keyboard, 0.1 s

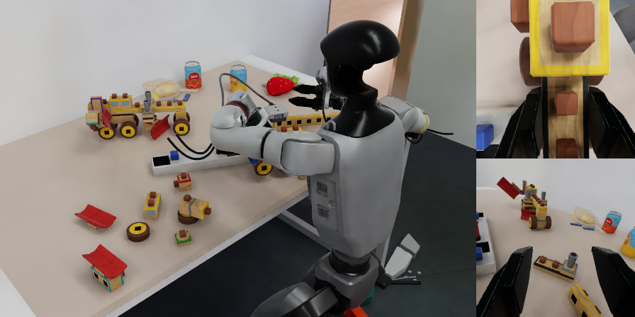R 157 609 1293, -96 0 28, 28 -17 95, 54. L 86 680 1107, 50 86 10, 23 -3 -97, 31. Camera 754, 0 54 84, 100 1 0

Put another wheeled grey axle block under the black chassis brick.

L> x14
